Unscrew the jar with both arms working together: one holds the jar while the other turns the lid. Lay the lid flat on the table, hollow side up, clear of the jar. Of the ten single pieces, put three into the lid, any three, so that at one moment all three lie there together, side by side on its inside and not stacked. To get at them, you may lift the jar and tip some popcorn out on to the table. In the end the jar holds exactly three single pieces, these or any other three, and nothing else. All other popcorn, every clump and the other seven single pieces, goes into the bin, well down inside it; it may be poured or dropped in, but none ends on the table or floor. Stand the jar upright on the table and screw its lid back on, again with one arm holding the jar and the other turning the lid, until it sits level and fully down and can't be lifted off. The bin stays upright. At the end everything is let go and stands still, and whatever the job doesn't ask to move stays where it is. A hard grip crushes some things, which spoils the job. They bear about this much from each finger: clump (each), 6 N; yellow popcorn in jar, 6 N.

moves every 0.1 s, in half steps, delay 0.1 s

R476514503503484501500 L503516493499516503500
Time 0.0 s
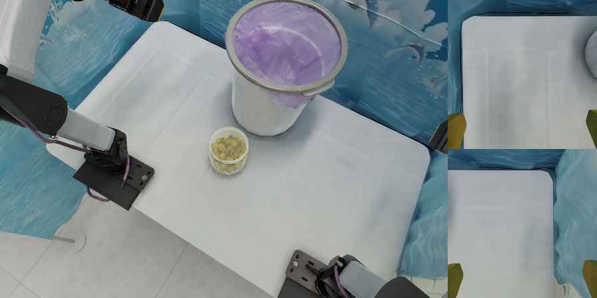C566 R608612299523588541588499452095 L454612385525587542587499450094

R453530503505468501500 L508532486499532505500
R430540504510454501500 L510546478498546508500
R420532510516446500500 L512546474498552508500
R421524517521442499500 L513540476501556506500
R423526520521440499500 L515540475502558503500
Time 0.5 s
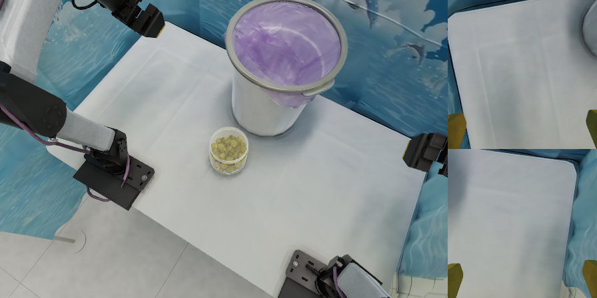C566 R597621298511588546596503472095 L455620382528590533573502431094

R423530523519440500500 L515542475500558504500
R420532522519438500500 L516542472500558504500
R419530520519440500500 L517540474500560504500
R420530518521440499500 L516542472500560504500
R419530516522440501500 L518542471500560504500
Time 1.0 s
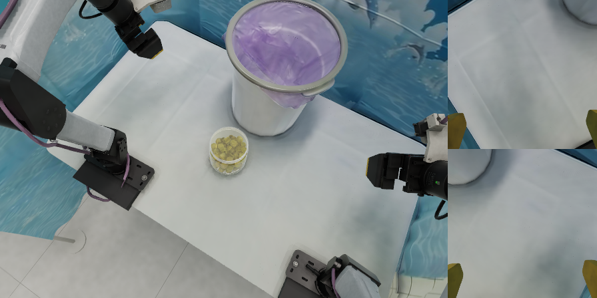C566 R582630299491585552600507506095 L456630378532592521546504411094

R420530515520440502500 L519544470499560505500
R420530515520440502500 L518542468499560505500
R418530514521440504500 L520540467496560505500
R417530512521442504500 L517536466497560507500
R418530511521442504500 L517532466495560508500
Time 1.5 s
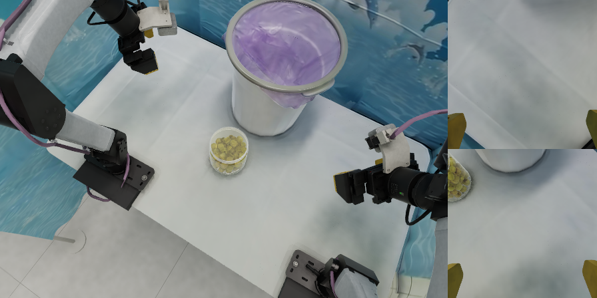C566 R568639300470581551591508541095 L458637374532594511514507401094

R418528511521442504500 L515526463495560508500
R420530510522444506500 L512524462494558510500
R417532512523444507500 L509522457494558513500
R415534513525446511500 L506520455495558515500
R438516513522462510500 L498516462494542513500
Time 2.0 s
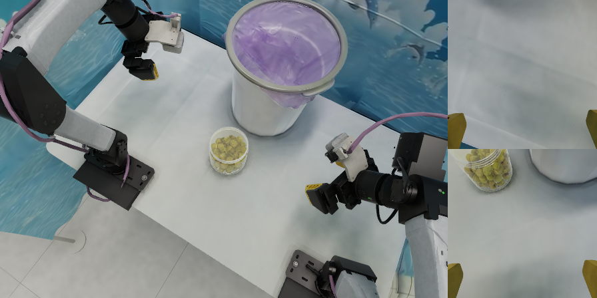C566 R552649300451576543571506570095 L462640371529596504478511403094

R440518520525468518500 L494514462492540514500
R435520527529470522500 L494516462493540516500
R441520521524472521500 L495514464492534514500
R439516527528478528500 L495512461492538514500
R439510539536484537500 L494514459491542517500
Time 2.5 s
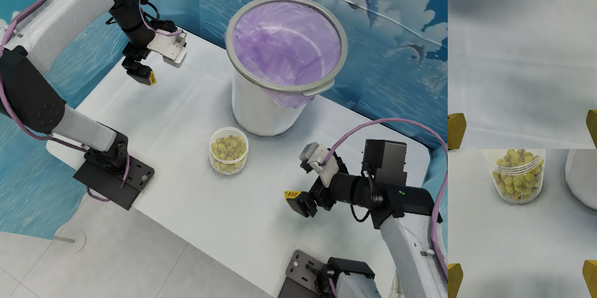C566 R543656303438567541558504581095 L463641368524597500457511411094

R433516540537488546500 L495514456492550518500
R434510546539494549500 L494514455493554520500
R454484544534496538500 L490510464493538516500
R459472545536498537500 L488510465493536516500
R462466546538498536500 L487510466491532517500
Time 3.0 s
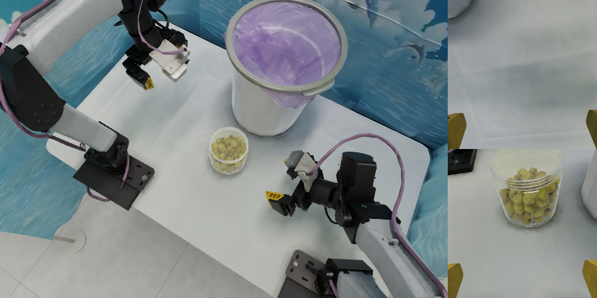C566 R533665307425546547556505583095 L464642365517599497434509426094

R460482535533496536500 L490510464491534517500
R469476526528496528500 L488510468490524515500
R475458529532498523500 L487508470491522512500
R477452528534498522500 L485508471491518512500
R477470520526496520500 L487508470489518513500
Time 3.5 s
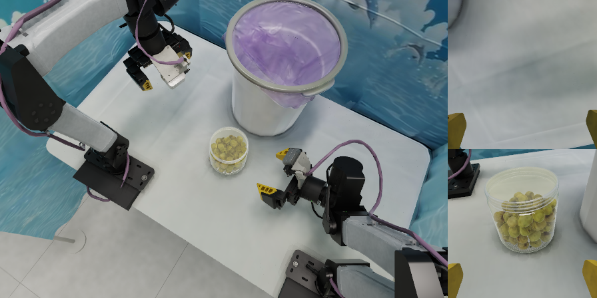C566 R528667312420530552555505583095 L465643363512599497423508437094

R479478515523496519500 L486508469489518513500
R480472514525498518500 L484508470489516513500
R479470512526498517500 L485508471489516513500
R481470511524498516500 L485508471489516513500
R488468512522498513500 L484508472488512512500
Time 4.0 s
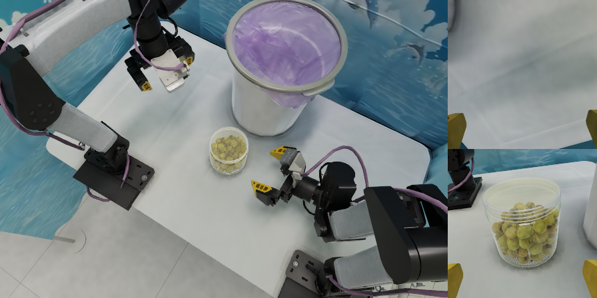C566 R525670313417520552554507584095 L466643362509600497417506445094

R493468509518500508500 L483506475490508511500
R496470505516500504500 L483506475489504509500
R497478502511500503500 L483506475489504509500
R498486501507500503500 L483506475487502510500
R497490499 L485506479489502509500
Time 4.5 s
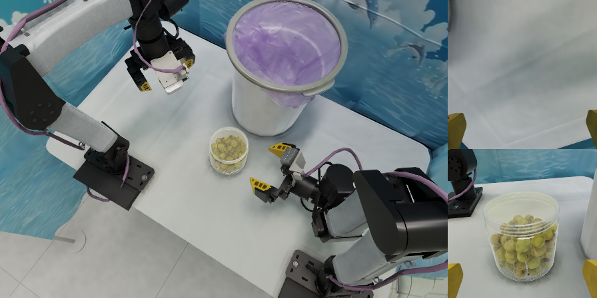C566 R524666314417514553554502584095 L465643361507600495415504447094

R497494499 L488504484492502507500
L494504490495500503500
L497502495
R500504500
hold
